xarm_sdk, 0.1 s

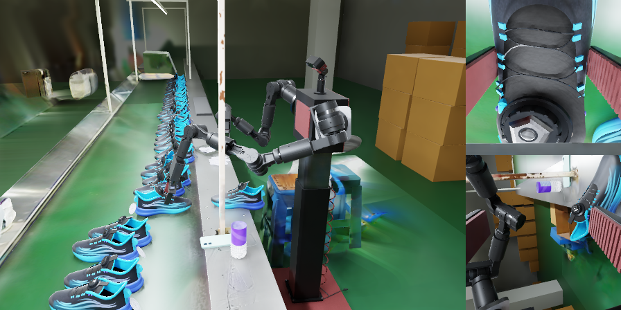R 398 -106 284, 10 96 -25, -3 -25 -97, 84. L 716 185 79, 35 -7 -93, -14 98 -13, 74. Camera 560 1711 847, -10 -93 -34, -99 11 0
right.set_servo_cartesian([397.6, -105.7, 284.2, -104.4, 0.1, -5.7])
right.set_gripper_position(838)
left.set_servo_cartesian([715.8, 184.5, 78.7, -172.2, 19.5, -169.4])
left.set_gripper_position(731)

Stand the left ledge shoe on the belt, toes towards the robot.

right.set_servo_cartesian([397.8, -105.8, 284.1, -104.4, 0.1, -5.7])
right.set_gripper_position(850)
left.set_servo_cartesian([715.3, 184.8, 65.9, -172.7, 19.5, -169.2])
left.set_gripper_position(335)
